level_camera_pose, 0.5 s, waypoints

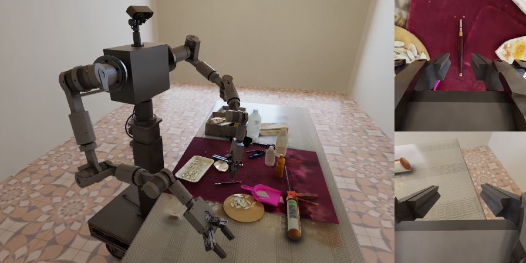R 113 779 639, 66 67 -34, -43 -3 -90, 74. L 191 834 1179, -15 99 -1, -13 -1 99, 39. Base. Camera 910, 0 44 90, 100 0 0
R528695410566567466457497410074 L548709545485599499487499599039 B500500500

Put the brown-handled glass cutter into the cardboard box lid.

L549713545486599499486499599027
